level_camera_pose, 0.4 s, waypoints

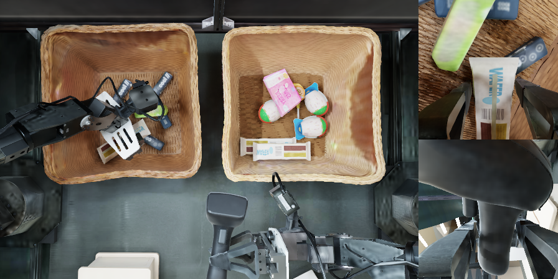R 11 561 -169, -100 2 -1, 2 100 0, 38. L -176 777 49, 26 96 -9, 54 -22 -81, 43. Camera 801, 0 100 5, 100 0 0
R503640208400502499502600500038 L456694262526596491554478419043

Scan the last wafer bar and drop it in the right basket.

R503640208400501500501600499000 L456691263525596491554478419034
